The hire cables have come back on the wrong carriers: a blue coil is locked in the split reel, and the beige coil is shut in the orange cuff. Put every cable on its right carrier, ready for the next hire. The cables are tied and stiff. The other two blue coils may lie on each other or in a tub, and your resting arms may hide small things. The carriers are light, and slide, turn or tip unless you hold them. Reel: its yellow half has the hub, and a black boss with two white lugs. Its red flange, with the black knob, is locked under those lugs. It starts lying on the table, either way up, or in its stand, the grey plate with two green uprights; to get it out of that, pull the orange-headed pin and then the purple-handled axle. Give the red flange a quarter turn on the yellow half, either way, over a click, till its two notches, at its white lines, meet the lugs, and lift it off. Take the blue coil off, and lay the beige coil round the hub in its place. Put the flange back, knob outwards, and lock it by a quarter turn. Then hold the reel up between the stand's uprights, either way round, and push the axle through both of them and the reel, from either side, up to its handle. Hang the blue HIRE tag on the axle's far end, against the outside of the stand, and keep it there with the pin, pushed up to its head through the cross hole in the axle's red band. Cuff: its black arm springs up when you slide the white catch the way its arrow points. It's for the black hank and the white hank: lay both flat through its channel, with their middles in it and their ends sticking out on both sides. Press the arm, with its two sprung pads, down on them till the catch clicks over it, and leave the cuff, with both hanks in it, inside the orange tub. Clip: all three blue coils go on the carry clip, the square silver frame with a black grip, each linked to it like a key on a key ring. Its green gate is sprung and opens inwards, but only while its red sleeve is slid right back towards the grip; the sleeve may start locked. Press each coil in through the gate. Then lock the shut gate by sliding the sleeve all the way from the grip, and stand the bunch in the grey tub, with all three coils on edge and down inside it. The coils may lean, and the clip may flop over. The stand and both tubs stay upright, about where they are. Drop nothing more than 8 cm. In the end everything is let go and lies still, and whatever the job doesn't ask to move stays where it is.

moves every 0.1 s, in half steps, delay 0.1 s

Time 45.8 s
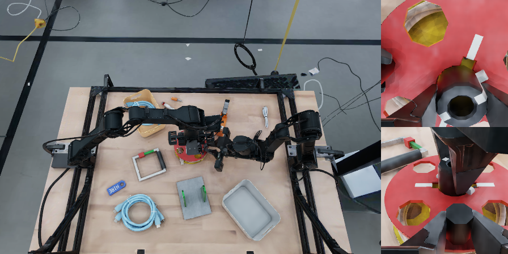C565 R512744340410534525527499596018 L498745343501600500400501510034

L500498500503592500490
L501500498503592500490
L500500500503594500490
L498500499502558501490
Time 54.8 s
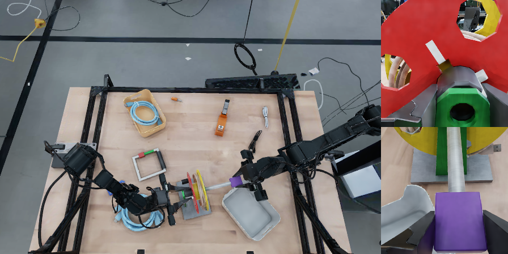C565 R537726298429569483478501598034 L498725289597500525525500403034

R459498490
R453498488
R450498488
R452496490
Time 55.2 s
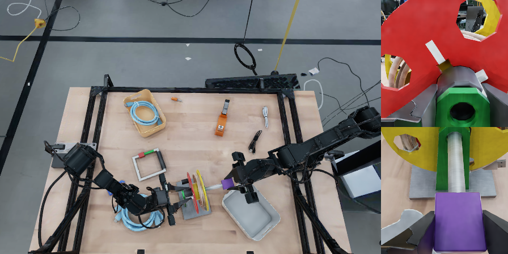C565 R529726296430569483478501598034 L498725289597500525525500403034

R456496490
R458496489
R456496490
R459496490
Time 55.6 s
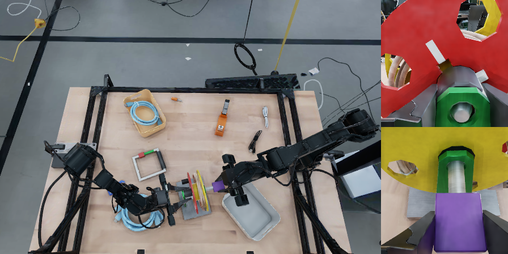C565 R521726294430569483478501597034 L498725288597500525525500403034

R461496491
R477496497
R491496498
R497496500
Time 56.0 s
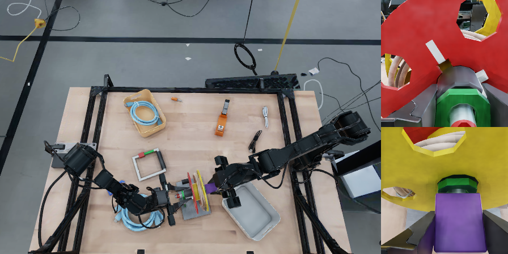C565 R515726293430569483478502597034 L498725288597500525525500403034

hold
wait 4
R496498499 L502500501500500500515
R493498499 L500502500502500501515
R496498499 L500500500500500500513
